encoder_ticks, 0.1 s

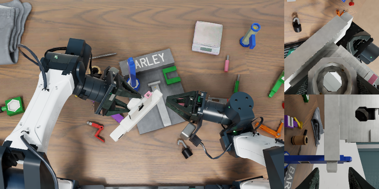R joints 13 87 16 66 -63 -93, 256 -42 184, 26 97 -4, 3 3 100, 33. L joints -10 91 71 -73 62 -34, 242 61 227, -16 -87 -47, 54 -48 69, 46. Camera 22 38 925, 33 0 -95, 0 -100 0
2191,3043,2232,2802,1334,990,33,1934,3085,2852,1222,2757,1656,46

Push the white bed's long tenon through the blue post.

2191,3043,2232,2802,1334,990,33,1929,3079,2862,1232,2730,1665,0
